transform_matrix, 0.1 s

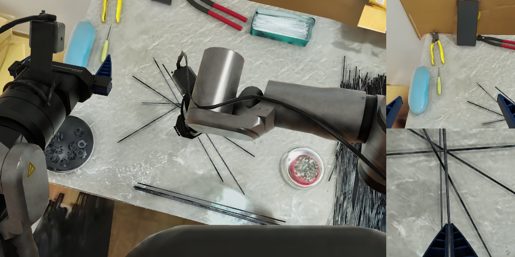R 368 -20 67, 10 5 -99, 52 -85 1, 2. L 445 210 263, 83 -14 -54, -18 -98 -1, 101. Camera 149 7 860, 26 -1 -96, 1 -100 1
right matrix: 0.849 0.519 0.097 0.368 0.517 -0.855 0.049 -0.020 0.109 0.008 -0.994 0.067; gripper: 0.002
left matrix: 0.533 -0.177 0.827 0.445 -0.106 -0.984 -0.143 0.210 0.839 -0.011 -0.543 0.263; gripper: 0.101

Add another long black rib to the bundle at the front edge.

right matrix: 0.636 0.770 0.062 0.305 0.767 -0.639 0.068 -0.029 0.092 0.004 -0.996 0.062; gripper: 0.000
